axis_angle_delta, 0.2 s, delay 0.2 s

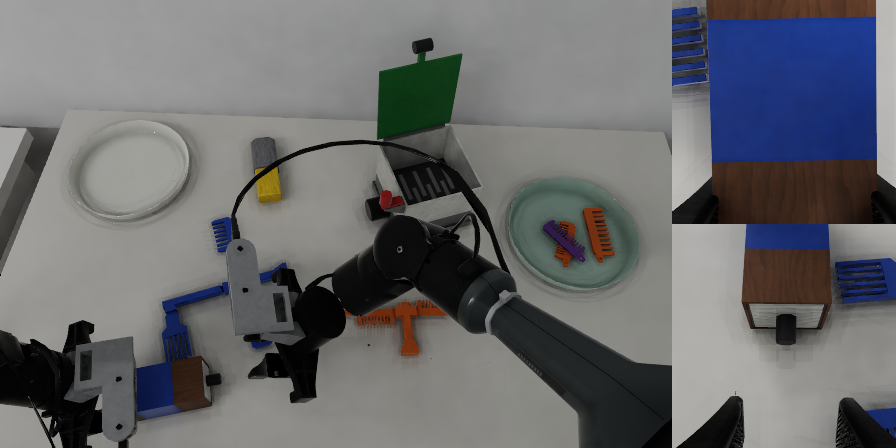R 263 132 83, -16 61 -78, 96 27 1, 41. L 214 302 33, 9 -28 -95, -96 -28 -1, 52. Camera 89 31 688, 50 4 -86, 7 -100 0

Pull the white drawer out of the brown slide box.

right position: -1.0 3.5 -1.7; rotation: -0.92 -0.39 -0.06 1.3; gripper: 4.2
left gripper: 1.1
